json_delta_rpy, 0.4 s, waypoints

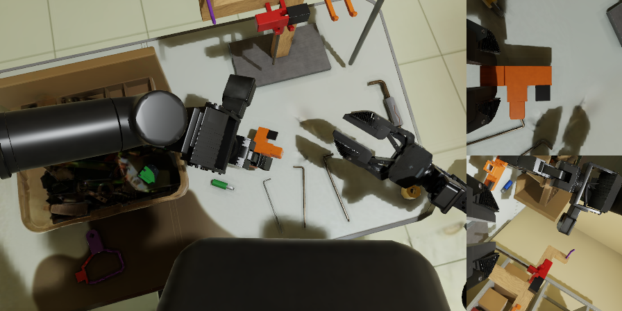R 315 -235 125, 71 71 1, 60 -61 51, 26. L 312 -55 21, -2 -35 -94, -53 -79 31, 26. Camera 156 24 780, 23 -5 -97, -23 -97 0

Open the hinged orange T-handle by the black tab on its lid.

{"right": {"position": {"x": -18.5, "y": 14.5, "z": -5.1}, "rotation": {"roll": -3.6, "pitch": -2.7, "yaw": 6.1}}, "left": {"position": {"x": -4.0, "y": 2.1, "z": 4.0}, "rotation": {"roll": -2.3, "pitch": 0.4, "yaw": -6.7}, "grip": 0.00}}
